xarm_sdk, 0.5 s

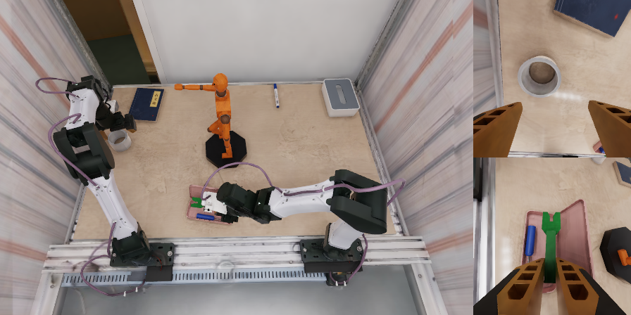R 142 60 70, 32 58 -75, 95 -17 28, 14. L 423 433 99, 8 -5 -100, 24 -97 6, 93. Camera -171 4 939, 50 -1 -87, -2 -100 0
right.set_servo_cartesian([142.4, 60.5, 70.4, 159.7, -37.0, 92.7])
right.set_gripper_position(125)
left.set_servo_cartesian([422.9, 433.3, 98.8, 176.3, -3.8, 14.4])
left.set_gripper_position(844)

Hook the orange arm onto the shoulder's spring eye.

right.set_servo_cartesian([141.6, 61.9, 71.2, 159.9, -37.3, 92.7])
right.set_gripper_position(0)
left.set_servo_cartesian([435.1, 457.3, 101.0, 179.7, -2.5, 18.9])
left.set_gripper_position(850)
